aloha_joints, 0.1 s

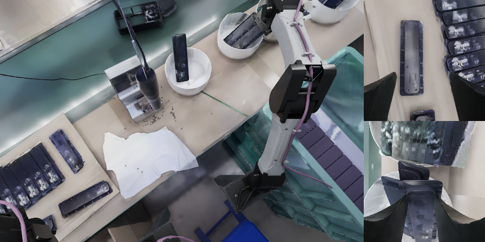R joints -30 132 121 -39 25 50, 485 -553 132, 29 -66 -69, -95 -13 -28, 37. L joints 35 79 47 -8 -37 -38, 249 496 137, 16 84 -52, 98 -9 16, 74. Camera 153 0 759, 23 -13 -96, -50 -87 0
[0.608, 1.384, 0.821, -0.139, -0.643, -0.656, 0.85, -0.523, 2.311, 2.118, -0.680, 0.437, 0.864, 0.42]

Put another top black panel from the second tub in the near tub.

[0.608, 1.384, 0.821, -0.139, -0.643, -0.656, 0.87, -0.538, 2.366, 2.376, -0.862, 0.426, 0.850, 0.17]
